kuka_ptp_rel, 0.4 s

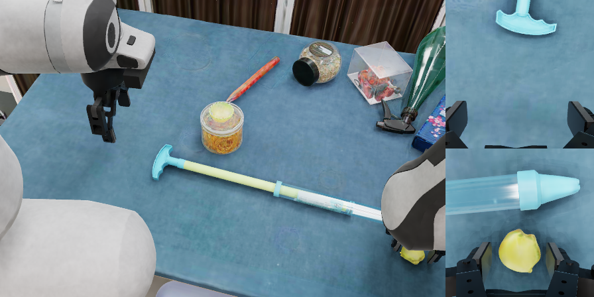R joints 9 5 3 -166 -2 171 -27, 331 -179 27, -1 0 -100, -8 -100 0, 48. L joints 17 -7 3 -159 1 151 54, 363 383 112, 0 0 -100, -98 -18 0, 85. Camera -111 8 722, 60 21 -77, 33 -94 0

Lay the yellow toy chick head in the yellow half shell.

R: PTP_REL {A1 -0.39, A2 -0.94, A3 0.57, A4 -0.22, A5 1.02, A6 -0.58, A7 -0.81}
R: GRIP(0.3)
L: GRIP(85.0)
